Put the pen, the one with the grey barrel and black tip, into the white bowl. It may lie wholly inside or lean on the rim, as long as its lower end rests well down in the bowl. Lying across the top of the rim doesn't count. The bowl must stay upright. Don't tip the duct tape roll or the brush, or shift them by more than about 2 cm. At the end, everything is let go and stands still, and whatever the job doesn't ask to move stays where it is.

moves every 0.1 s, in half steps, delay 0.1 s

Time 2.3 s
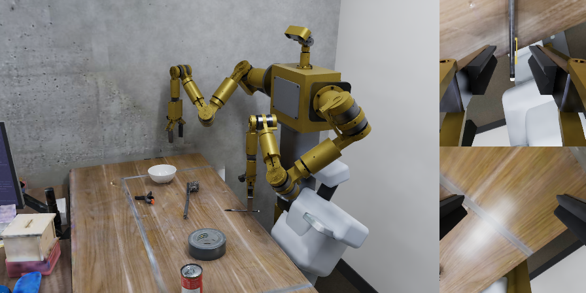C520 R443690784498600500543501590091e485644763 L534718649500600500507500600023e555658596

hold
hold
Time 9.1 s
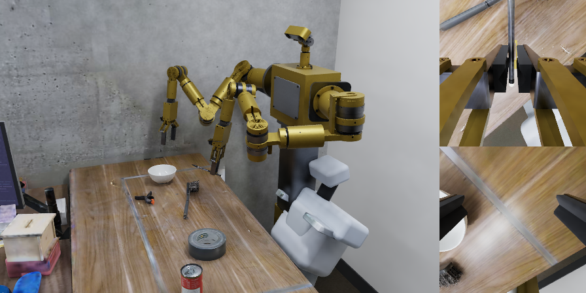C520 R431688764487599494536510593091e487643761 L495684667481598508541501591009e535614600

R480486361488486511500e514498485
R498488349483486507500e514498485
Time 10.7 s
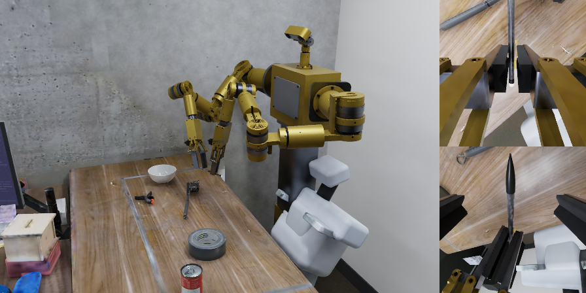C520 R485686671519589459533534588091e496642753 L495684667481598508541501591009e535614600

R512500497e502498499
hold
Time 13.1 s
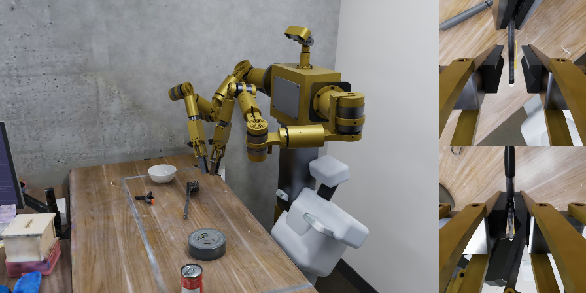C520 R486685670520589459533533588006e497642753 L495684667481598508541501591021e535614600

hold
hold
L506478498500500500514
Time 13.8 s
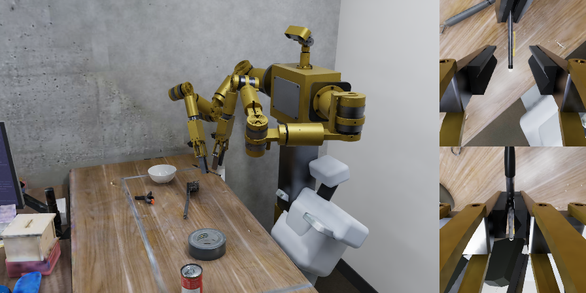C520 R486685670520589459533533588006e497642753 L500672665481598508541500591043e534607599

L500482500
hold
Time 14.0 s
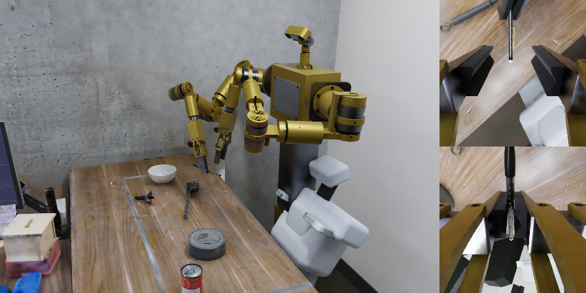C520 R486685670520589459533533588006e497642753 L501669665481598508541500591044e534605598

hold
R458514527509506506494e484492508
R352542599531522517494e443468529
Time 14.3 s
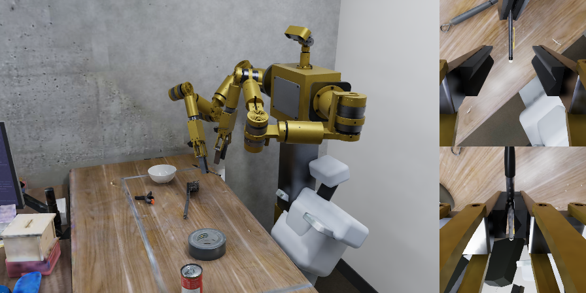C520 R484687672519590461534532589006e495640754 L501669665481598508541500591044e534605598

R243550695554542526494e400438556
R321524642536530517494e429452541
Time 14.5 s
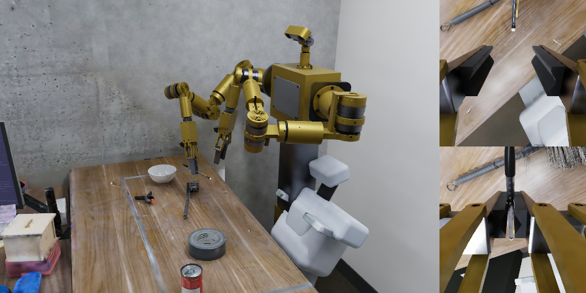C520 R455693693504598479546517587006e486635759 L501669665481598508541500591044e534605598

R322496675537534516494e428442551
R300484739547544516494e419426565
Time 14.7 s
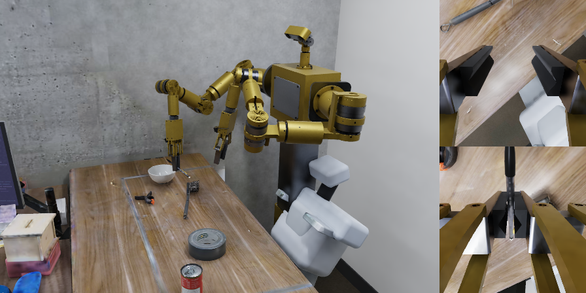C520 R444694705499599489552509585006e479630763 L501669665481598508541500591044e534605598

R368476661530530511494e446448549
R434480591515516507494e471470529
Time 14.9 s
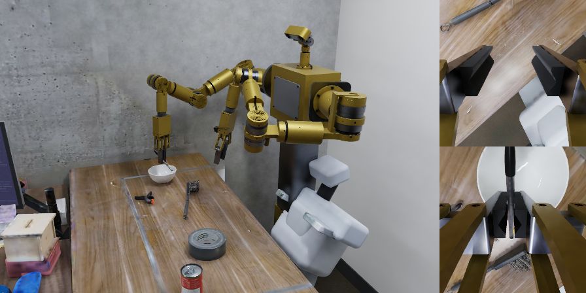C520 R427691726494600502562502578006e474625768 L501669665481598508541500591044e534605598

R468490546507508503494e487486513
R485496520
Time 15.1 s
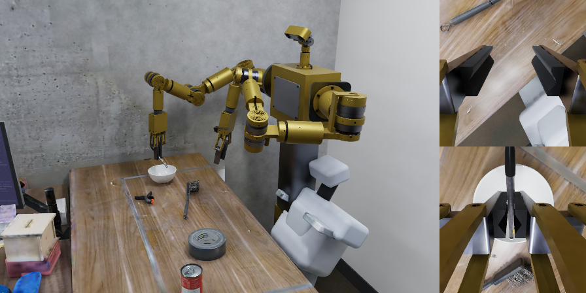C520 R423690732493600506565500576006e472623770 L501669665481598508541500591044e534605598

hold
hold
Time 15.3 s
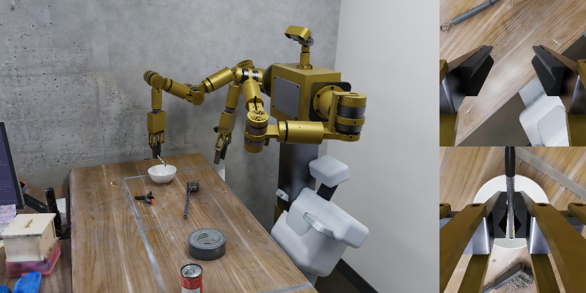C520 R423690732493600506565500576006e472623770 L501669665481598508541500591044e534605598

hold
R500534500e504518502
R502598499e513558508
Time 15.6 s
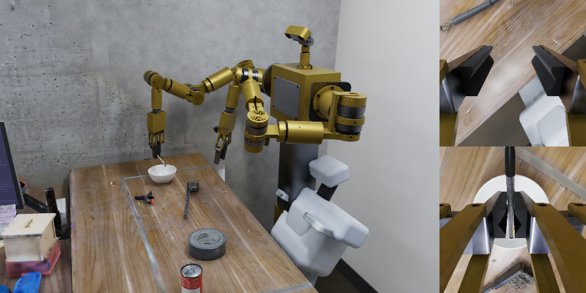C520 R423695731493600505565501576006e473627771 L501669665481598508541500591044e534605598

R507614503e517566510
R510566508e511536505
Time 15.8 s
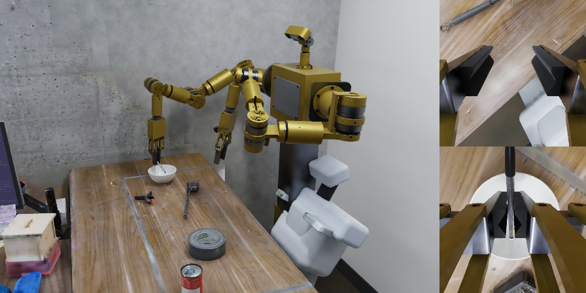C520 R424706731493600506565500576006e474632771 L501669665481598508541500591044e534605598

R505518504
hold
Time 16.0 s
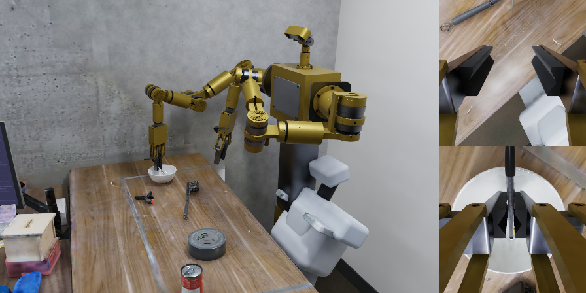C520 R424707731493600506565500576006e475633772 L501669665481598508541500591044e534605598

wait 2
R500500500500500500514
R500500500500500500512
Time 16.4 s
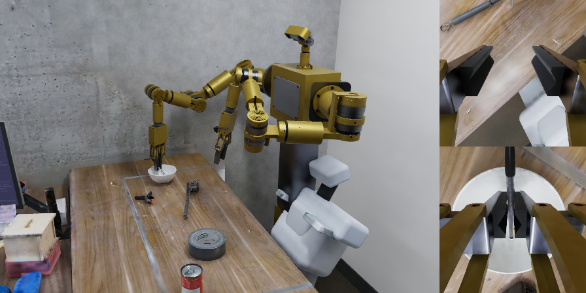C520 R424707732493600506565500576007e475633772 L501669665481598508541500591044e534605598

R500500500500500500511
hold
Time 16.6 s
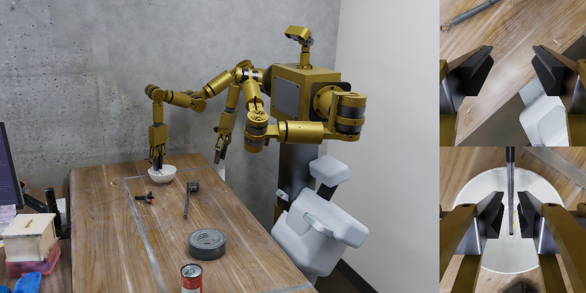C520 R424707732493600506565500576016e475633772 L501669665481598508541500591044e534605598

hold
hold
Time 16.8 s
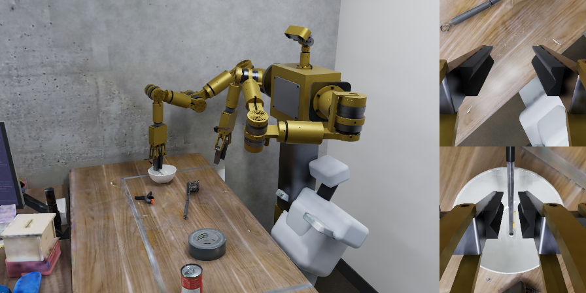C520 R424707732493600506565500576016e474633772 L501669665481598508541500591044e534605598

hold
R503468498
R504436495
R502408492500500500524
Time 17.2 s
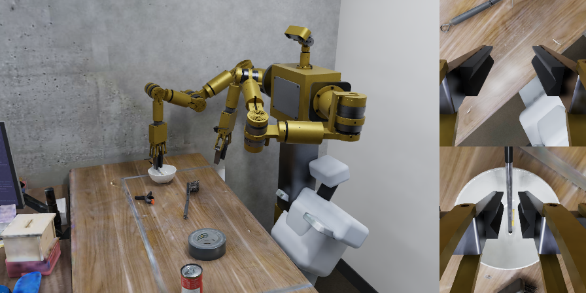C520 R424701732494600506565500576016e474630771 L501669665481598508541500591044e534605598

R503396491500500500524
R500434493499500503516
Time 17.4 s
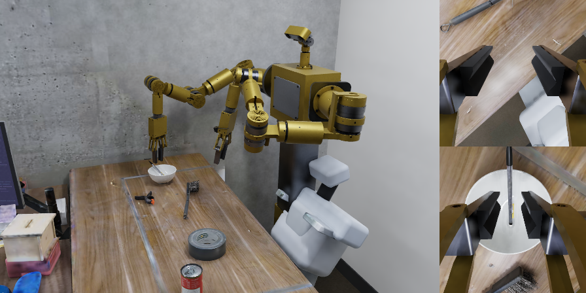C520 R425691731494600506565499576038e473624769 L501669665481598508541500591044e534605598

R497476495
hold
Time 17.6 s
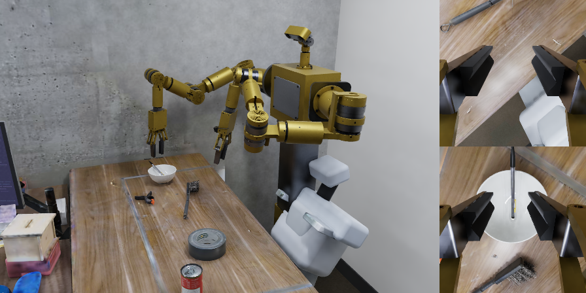C520 R425687730493600506565500576039e472622769 L501669665481598508541500591044e534605598

hold
hold
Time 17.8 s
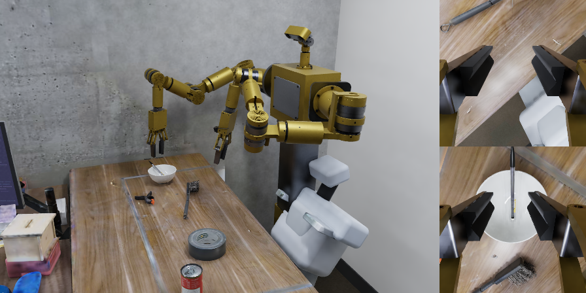C520 R425687730493600506565500576039e473622769 L501669665481598508541500591044e534605598

hold
hold
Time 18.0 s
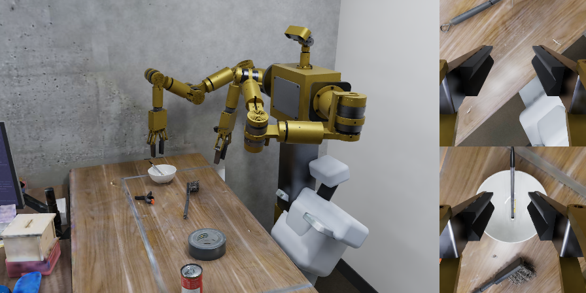C520 R425688730493600506565500576039e473622769 L501669665481598508541500591044e534605598

hold
hold
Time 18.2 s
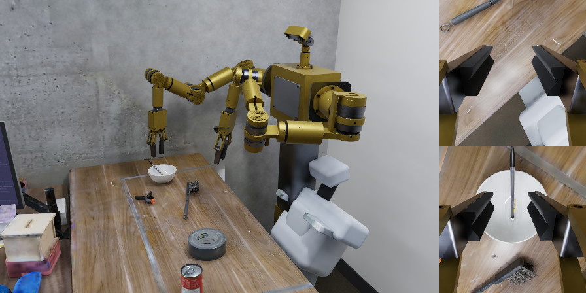C520 R425688730493600506565500576039e473622769 L501669665481598508541500591044e534605598

hold
hold
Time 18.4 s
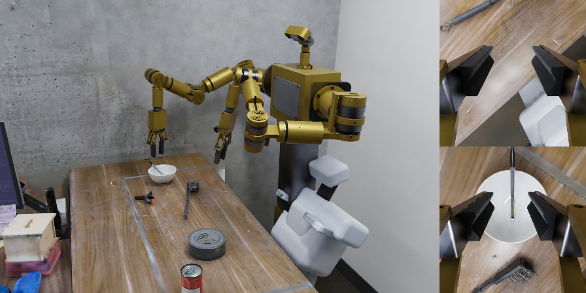C520 R425688730493600506565500576039e473622769 L501669665481598508541500591044e534605598

hold
hold
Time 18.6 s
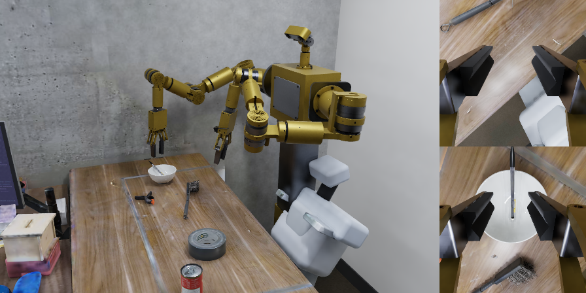C520 R425688730493600506565500576039e473622769 L501669665481598508541500591044e534605598

hold
hold
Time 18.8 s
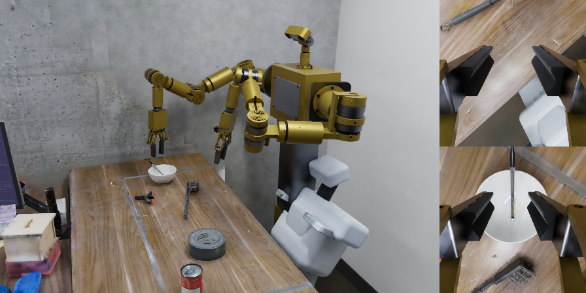C520 R425688730493600506565500576039e473622769 L501669665481598508541500591044e534605598

done
